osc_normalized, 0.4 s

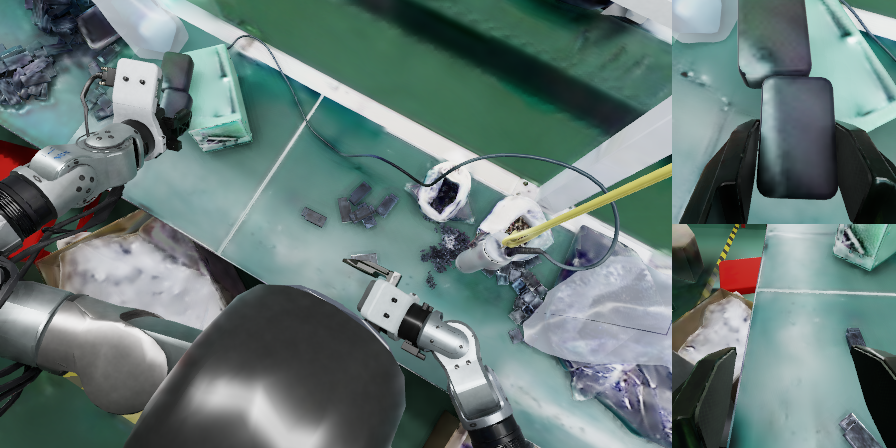R 154 36 101, -7 94 -34, 100 7 0, 62. L 232 371 128, 66 26 -71, 36 -93 -1, 39. Camera 110 13 728, 18 11 -98, 54 -84 0

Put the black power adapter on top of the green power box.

[0.000, 0.000, 0.000, 0.000, 0.000, 0.000, -0.52, 0.120, -0.055, 0.015, -0.004, -0.018, 0.148, 1.00]
